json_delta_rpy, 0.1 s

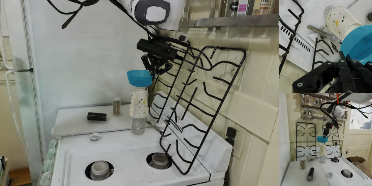R 663 121 271, 5 34 -94, -67 71 23, 3. Camera 255 -537 460, 44 84 -32, 89 -45 5

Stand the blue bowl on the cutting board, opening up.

{"arm": {"position": {"x": -0.3, "y": 0.1, "z": -0.4}, "grip": 0.00}}
